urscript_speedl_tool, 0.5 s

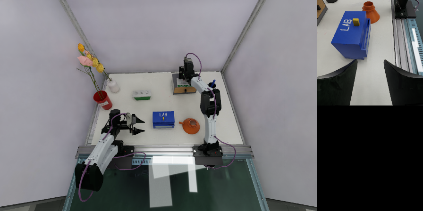R 189 834 771, -3 55 84, -100 -2 -2, 59. L -132 823 312, 97 20 12, 12 2 -99, 59. Camera 962, -3 87 50, 100 3 0

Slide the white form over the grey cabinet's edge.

speedl(in_tool([0.028, -0.004, -0.035, 0.00, -0.01, 0.00]), a=5) # right
rq_move(78) # right
speedl(in_tool([0.000, 0.000, 0.000, 0.00, 0.00, 0.00]), a=5) # left
rq_move(80) # left
